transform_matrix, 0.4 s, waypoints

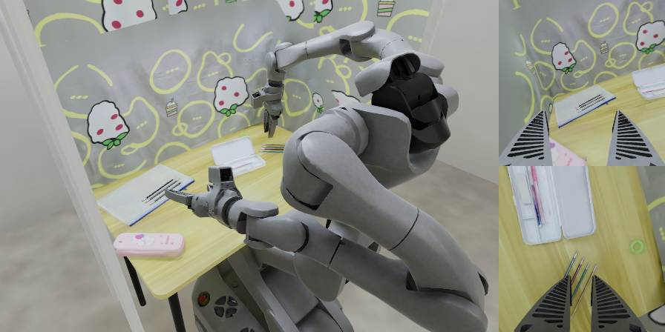R 627 -304 95, 13 -3 -99, 94 -31 13, 37. L 370 254 204, 94 -2 -34, -12 -95 -28, 119. Camera -276 568 765, 63 -53 -56, -64 -77 0
right matrix: 0.311 0.941 0.131 0.627 0.950 -0.310 -0.031 -0.304 0.011 0.134 -0.991 0.095; gripper: 0.037
left matrix: 0.317 -0.117 0.941 0.370 -0.301 -0.954 -0.018 0.254 0.899 -0.277 -0.338 0.204; gripper: 0.119

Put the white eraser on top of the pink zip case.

right matrix: 0.157 0.970 0.184 0.651 0.988 -0.154 -0.029 -0.256 0.000 0.186 -0.983 0.114
